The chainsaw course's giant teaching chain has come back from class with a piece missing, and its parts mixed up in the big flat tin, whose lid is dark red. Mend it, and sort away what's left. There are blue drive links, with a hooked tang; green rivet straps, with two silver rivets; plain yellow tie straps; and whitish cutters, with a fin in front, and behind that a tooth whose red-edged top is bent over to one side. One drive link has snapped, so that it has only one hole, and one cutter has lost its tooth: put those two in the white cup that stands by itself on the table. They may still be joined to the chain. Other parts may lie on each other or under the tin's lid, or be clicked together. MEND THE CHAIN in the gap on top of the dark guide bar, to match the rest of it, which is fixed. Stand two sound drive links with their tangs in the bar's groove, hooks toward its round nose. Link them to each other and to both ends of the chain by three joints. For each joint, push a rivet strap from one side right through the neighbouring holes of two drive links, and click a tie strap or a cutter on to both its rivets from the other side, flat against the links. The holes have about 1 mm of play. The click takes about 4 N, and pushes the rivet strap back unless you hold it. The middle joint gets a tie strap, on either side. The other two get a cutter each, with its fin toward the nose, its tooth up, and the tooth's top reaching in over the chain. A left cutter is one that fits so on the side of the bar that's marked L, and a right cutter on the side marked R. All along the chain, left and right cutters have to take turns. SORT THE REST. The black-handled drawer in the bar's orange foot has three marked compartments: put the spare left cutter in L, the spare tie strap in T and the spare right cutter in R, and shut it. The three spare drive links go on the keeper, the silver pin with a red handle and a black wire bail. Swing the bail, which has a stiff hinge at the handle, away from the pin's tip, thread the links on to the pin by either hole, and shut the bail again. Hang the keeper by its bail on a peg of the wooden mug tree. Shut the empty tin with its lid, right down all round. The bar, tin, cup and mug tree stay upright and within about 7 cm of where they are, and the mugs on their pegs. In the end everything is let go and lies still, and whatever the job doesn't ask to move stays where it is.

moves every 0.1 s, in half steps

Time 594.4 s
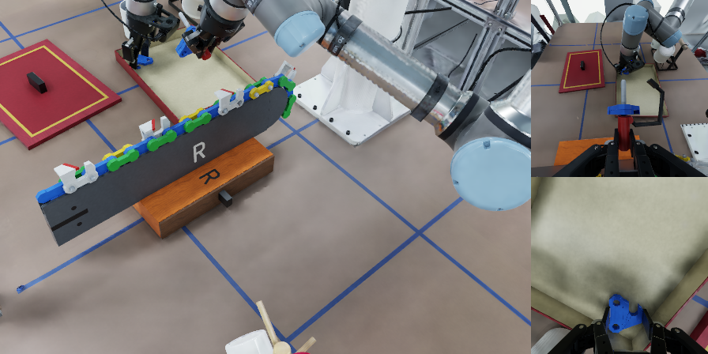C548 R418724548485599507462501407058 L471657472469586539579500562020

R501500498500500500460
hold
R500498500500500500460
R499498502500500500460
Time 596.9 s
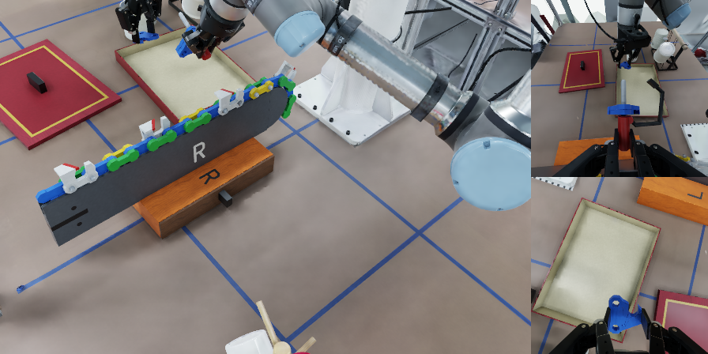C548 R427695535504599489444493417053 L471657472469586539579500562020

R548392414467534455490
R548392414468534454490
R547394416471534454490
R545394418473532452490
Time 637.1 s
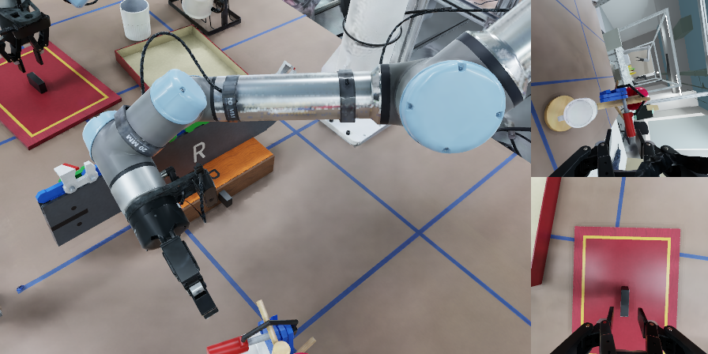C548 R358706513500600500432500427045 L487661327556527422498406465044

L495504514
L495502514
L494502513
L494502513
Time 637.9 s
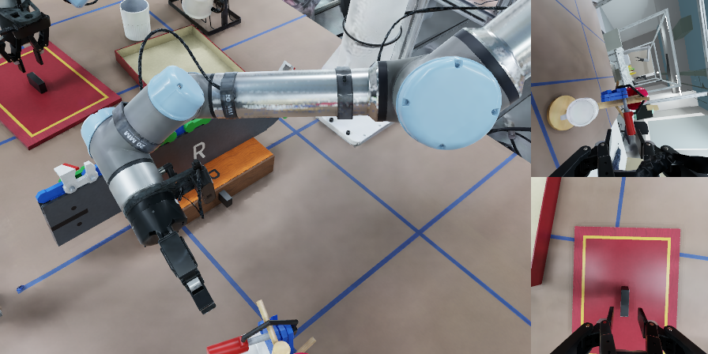C548 R358706513500600500432500427045 L486660329556527422498406465044

L499504507
L499504507
L499502504
hold
hold
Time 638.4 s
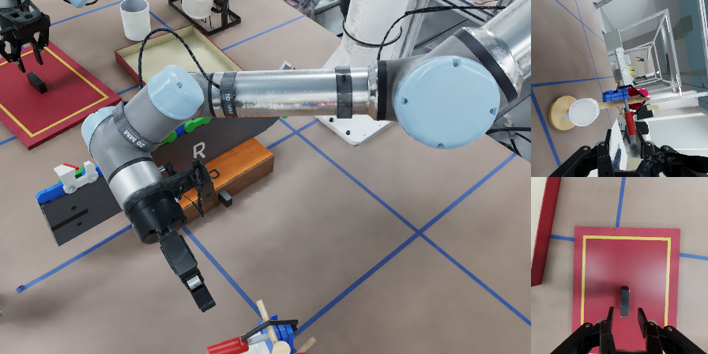C548 R358706513500600500432500427045 L486661330556528422498406465044

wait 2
R500512500499502502491
R500524500499502502491
R500532503499502502491
R499542504
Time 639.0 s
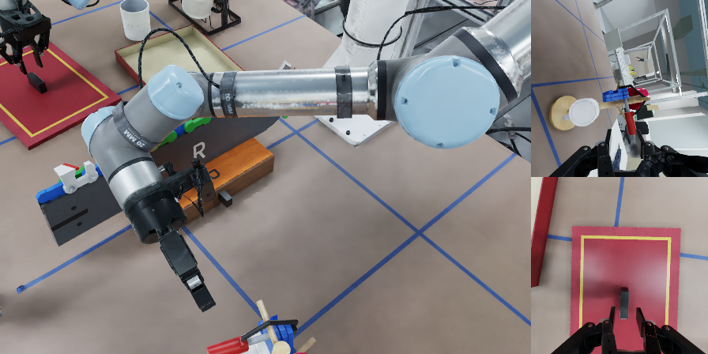C548 R358708513500600499432500427039 L486661330556528422497406465044

R499546504
R499542504
R500538503
R500534500
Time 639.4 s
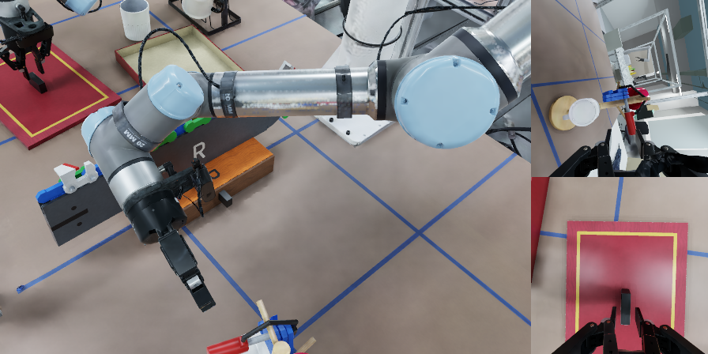C548 R358713514500600499431499427036 L486661330556528422497406465044

R500530500
R500528500
R500524500
R500522500
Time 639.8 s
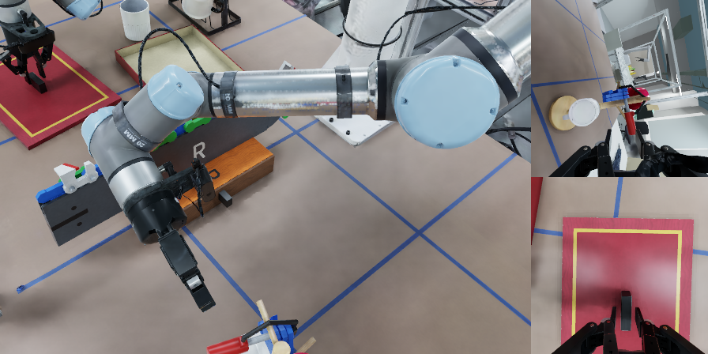C548 R358717514500600499431499427036 L486661330556528422497406465044

R500518500
R500516500
R500512500
R500512500
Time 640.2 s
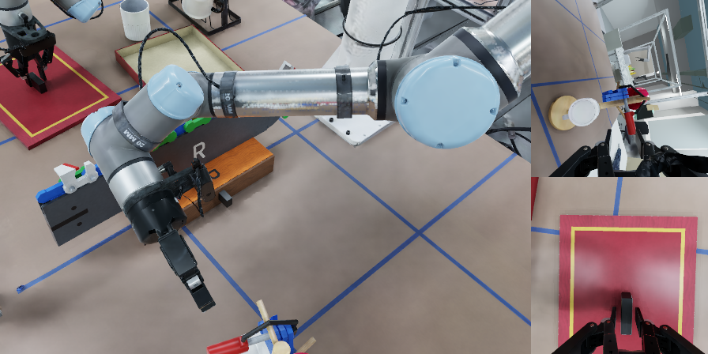C548 R358719514500600499431499427036 L486661330556528422498406465044

R500508500
R500508500
R500506500
hold
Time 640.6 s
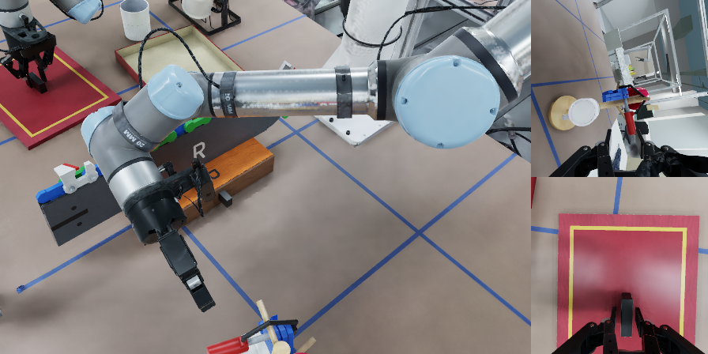C548 R358719514500600499431499427036 L486661330556528422498406465044

R500502500500500500464
R500502500500500500464
R500500500500500500464
hold
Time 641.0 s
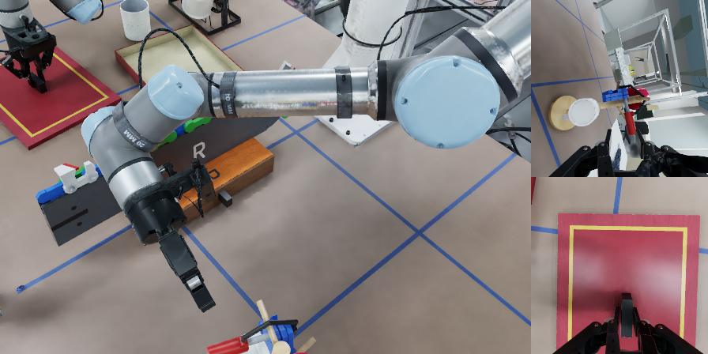C548 R358720514500600499431499427022 L486661329556528422498406465044

R500500500500500500474
R500500500500500500481
R500500500500500500481
R500500500500500500481
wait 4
R515466489
R531434479
R557410462
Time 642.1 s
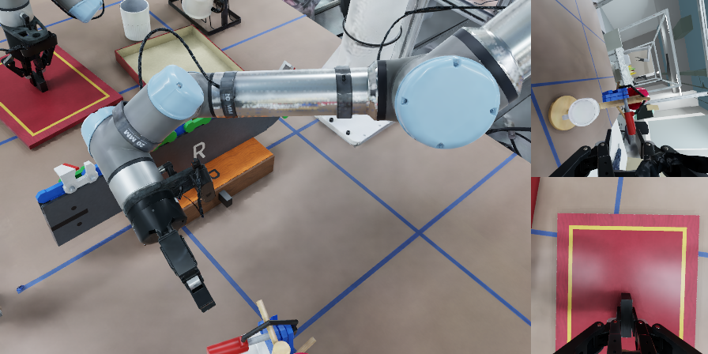C548 R360717513500600499432499427019 L486661329556528422498406465044

R576396452
R591392441
R601392436
R607394434
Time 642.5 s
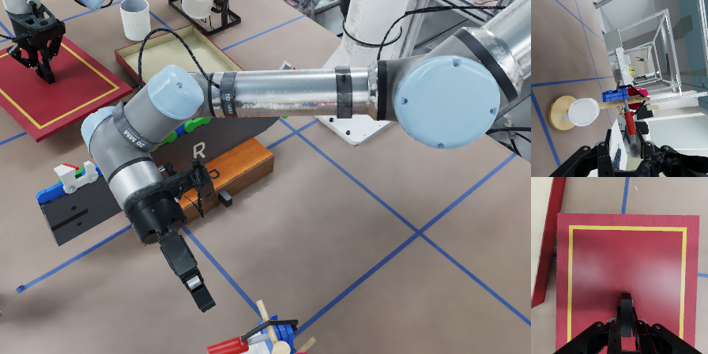C548 R370704506500600499431499427019 L486661329556528422498406465044

R610392431
R611392430
R611392430
R611392430
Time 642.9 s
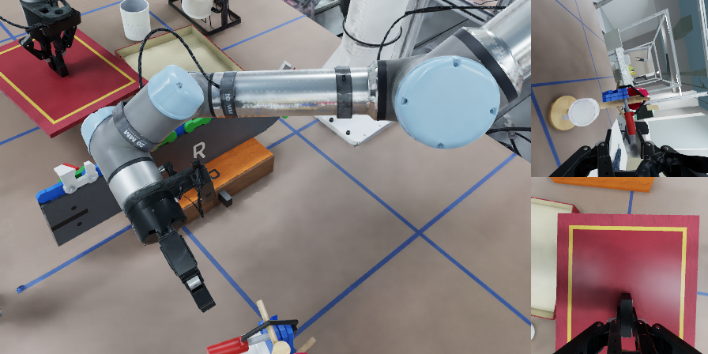C548 R383692498500600499431499427019 L486661329556528422498406465044

R611392430
R586418447
R558444463
R534466479
